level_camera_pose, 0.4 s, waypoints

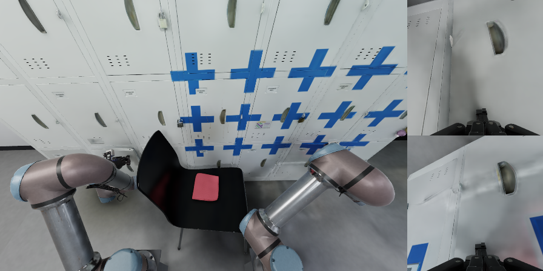R 846 931 679, 33 63 70, -91 0 42, 0. L -551 918 656, 10 56 82, -98 -10 19, 0. Camera 982, -2 73 68, 100 2 0
R711733420533563570409500542000 L362730414510556582402490519000

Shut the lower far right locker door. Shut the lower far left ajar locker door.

R712733421533563570409500542000 L363729416510555583402490518000
